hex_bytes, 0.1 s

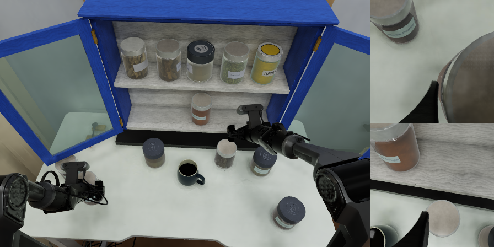R 207 707 531, -13 72 68, 99 4 15, 96. L -324 804 357, -4 85 53, 100 0 9, 80. Camera 965, 0 79 62, 100 0 0

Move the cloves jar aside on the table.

76D86780D7FE81781C08A7FA89A82A7B580487C51E
